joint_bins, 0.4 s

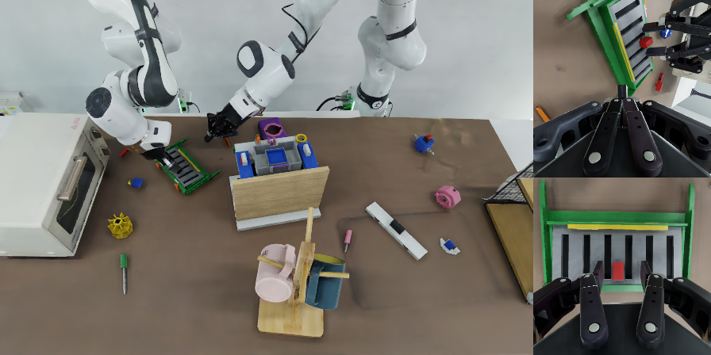R joints 10 -7 -2 -146 22 128 -138, 390 -296 49, -19 27 -94, 75 66 3, 44. L joints -60 16 -15 -119 -101 175 18, 309 -193 90, 15 -71 -68, 18 -66 73, 0. Camera 1031 -35 884, -58 3 -81, 1 100 2

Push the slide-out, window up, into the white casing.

129 128 127 128 128 128 127 129 128 128 128 128 128 128 128 0
